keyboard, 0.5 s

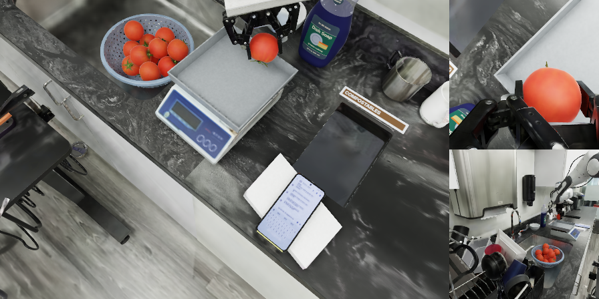R 111 509 454, 24 95 -21, -97 23 -9, 58. Camera 672, 5 91 41, 100 -6 0

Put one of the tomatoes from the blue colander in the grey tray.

> d11 f23 s7 x40
